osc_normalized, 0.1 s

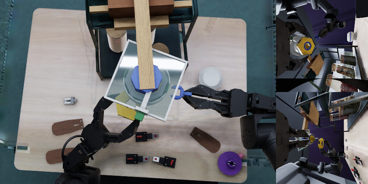R 360 -80 252, 6 95 31, -100 7 -1, 9. L 323 88 228, 58 -65 49, 74 67 -1, 84. Camera 167 53 1206, 20 1 -98, 6 -100 0

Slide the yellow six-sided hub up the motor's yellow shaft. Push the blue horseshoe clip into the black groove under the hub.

[0.000, 0.000, 0.000, 0.000, 0.000, 0.000, 1.00, 0.042, -0.050, 0.002, 0.000, 0.000, 0.000, -0.28]
